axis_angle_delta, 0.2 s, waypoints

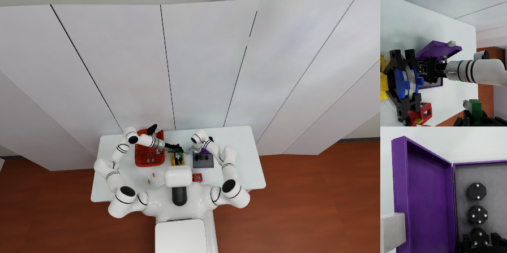R 364 -116 31, 1 0 -100, -100 5 -1, 37. L 301 -8 301, 0 -71 -70, -3 -70 71, 15. Camera -178 -34 1420, 50 -3 -87, -7 -100 0

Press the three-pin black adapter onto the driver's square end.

right position: -0.2 0.1 -1.2; rotation: 0.14 0.31 0.94 0.2; gripper: 3.8
left position: 0.0 0.0 0.0; rotation: -0.36 0.17 0.92 0.1; gripper: 0.0
